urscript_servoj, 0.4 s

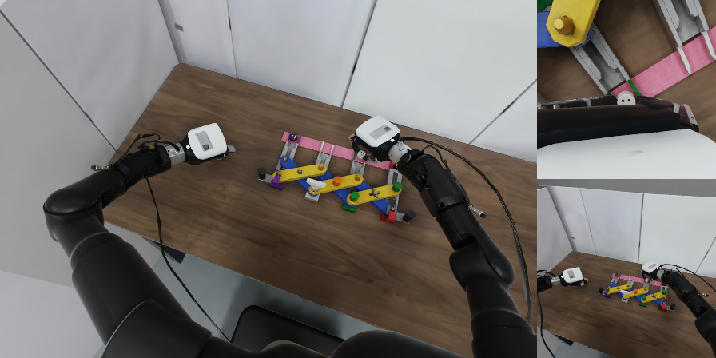R joints -54 -13 48 47 -54 -17 11, 584 -14 26, -5 9 -99, 54 84 5, 20, tips -45 138 167, -42 173 165, -39 122 101, -55 121 97, -76 122 92. L joints -33 63 -65 31 51 -15 35, 459 381 13, 28 3 -96, 50 -86 12, 19, tips 28 138 174, 26 173 173, 27 120 107, 46 120 106, 67 124 106. Camera 56 99 807, 42 13 -90, 31 -95 0
servoj([-0.9452, -0.2310, 0.8310, 0.8274, -0.9407, -0.2912, 0.1938]) # right
rq_move(201) # right
set_thumb([-0.045, 0.138, 0.167]) # right
set_index([-0.042, 0.173, 0.165]) # right
set_middle([-0.039, 0.122, 0.101]) # right
set_ring([-0.055, 0.121, 0.097]) # right
set_little([-0.076, 0.122, 0.092]) # right
servoj([-0.5678, 1.0950, -1.1428, 0.5440, 0.8834, -0.2658, 0.6152]) # left
rq_move(204) # left
set_thumb([0.028, 0.138, 0.174]) # left
set_index([0.026, 0.173, 0.173]) # left
set_middle([0.027, 0.120, 0.107]) # left
set_ring([0.046, 0.120, 0.106]) # left
set_little([0.067, 0.124, 0.106]) # left

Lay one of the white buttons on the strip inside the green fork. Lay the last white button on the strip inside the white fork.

servoj([-0.9448, -0.2256, 0.8437, 0.8444, -0.9460, -0.2942, 0.1631]) # right
rq_move(255) # right
set_index([-0.042, 0.173, 0.164]) # right
rq_move(241) # left
